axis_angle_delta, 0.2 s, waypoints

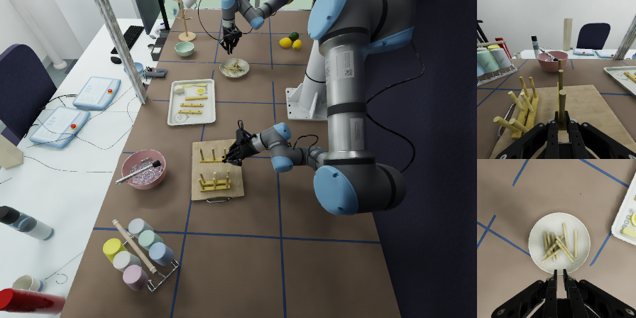R 483 -363 107, 0 0 -100, 86 51 0, 16. L 454 470 86, 80 5 -60, 6 -100 0, 18. Camera 357 1109 1015, 3 -57 -82, -100 -4 -1

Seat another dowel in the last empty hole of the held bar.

right position: 0.0 0.0 0.0; rotation: -0.01 0.56 -0.83 0.1; gripper: 1.6
left position: -0.2 3.0 -2.8; rotation: 0.12 0.04 0.99 3.0; gripper: 0.0
